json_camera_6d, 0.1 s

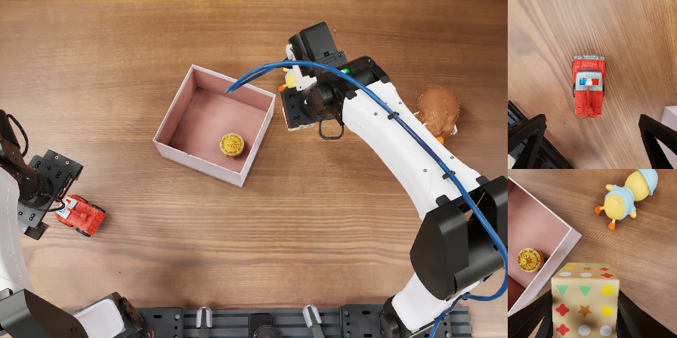R 89 -113 812, -15 0 99, 96 -23 14, 49. L -346 55 761, -4 25 97, 43 -87 25, 92. Camera 884, 1 -31 -95
{"right": {"position": [0.089, -0.113, 0.812], "rotation": [-0.226, -0.974, -0.036, 0.963, -0.229, 0.143], "gripper": 0.049}, "left": {"position": [-0.346, 0.055, 0.761], "rotation": [-0.902, -0.427, 0.071, 0.430, -0.868, 0.249], "gripper": 0.092}}

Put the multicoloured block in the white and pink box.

{"right": {"position": [0.061, -0.138, 0.789], "rotation": [-0.028, -0.996, -0.084, 0.993, -0.038, 0.112], "gripper": 0.006}, "left": {"position": [-0.344, 0.062, 0.769], "rotation": [-0.902, -0.422, 0.089, 0.430, -0.866, 0.256], "gripper": 0.090}}
